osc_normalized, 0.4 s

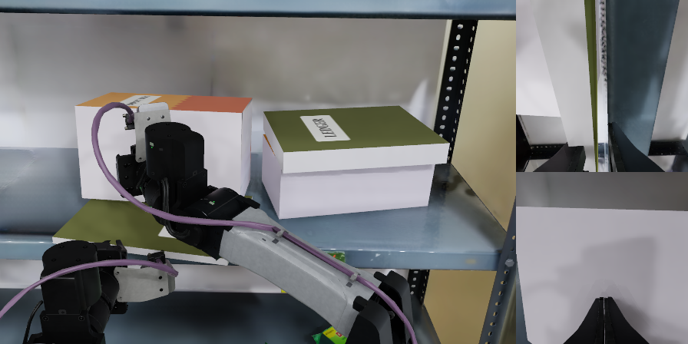R 390 217 496, 90 43 5, 43 -90 0, 0. L 281 242 381, 100 4 -2, -2 0 -100, 11. Camera -355 19 802, 91 2 -42, 2 -100 1

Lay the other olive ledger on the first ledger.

[-0.001, 0.002, -0.001, -0.002, 0.001, -0.001, 1.00, -0.163, -0.008, -0.020, 0.000, 0.000, 0.000, 1.00]
